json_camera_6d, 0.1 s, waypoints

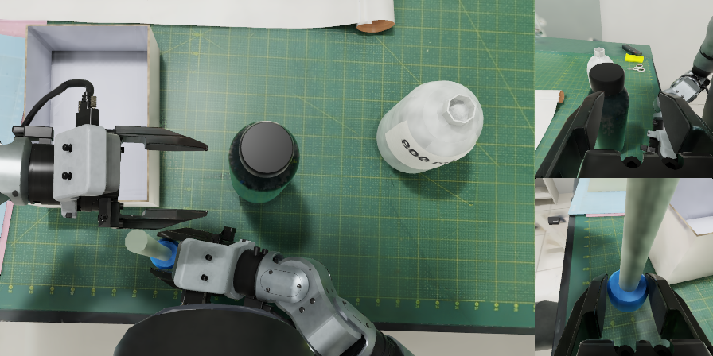R -120 87 714, -90 -14 41, 21 -97 13, 35. L -62 3 526, 97 5 25, -1 99 -15, 51. Camera 784, 5 -10 -99
{"right": {"position": [-0.120, 0.087, 0.714], "rotation": [-0.381, -0.197, -0.903, 0.206, -0.971, 0.125], "gripper": 0.035}, "left": {"position": [-0.062, 0.003, 0.526], "rotation": [0.254, -0.138, -0.957, -0.011, 0.989, -0.145], "gripper": 0.051}}

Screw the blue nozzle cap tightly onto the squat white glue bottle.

{"right": {"position": [-0.090, 0.087, 0.715], "rotation": [-0.367, -0.196, -0.909, 0.212, -0.969, 0.124], "gripper": 0.000}, "left": {"position": [-0.061, 0.008, 0.529], "rotation": [0.255, -0.140, -0.957, -0.010, 0.989, -0.147], "gripper": 0.050}}
